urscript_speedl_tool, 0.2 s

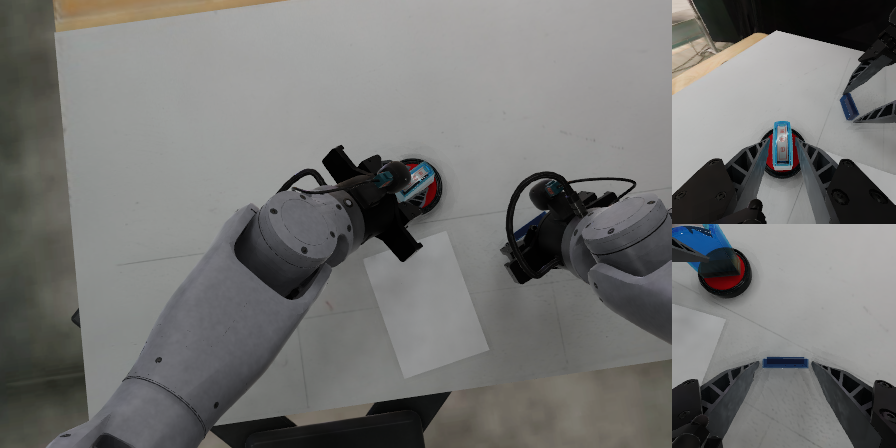R 229 1122 204, -20 94 28, 82 0 57, 62. L 85 1097 253, 56 70 44, 62 0 -79, 30. Camera 1141, 0 98 19, 100 0 0

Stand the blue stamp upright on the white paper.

speedl(in_tool([0.000, 0.000, 0.000, 0.00, 0.00, 0.00]), a=5) # right
rq_move(54) # right
speedl(in_tool([0.000, 0.000, 0.000, 0.00, 0.00, 0.00]), a=5) # left
rq_move(255) # left
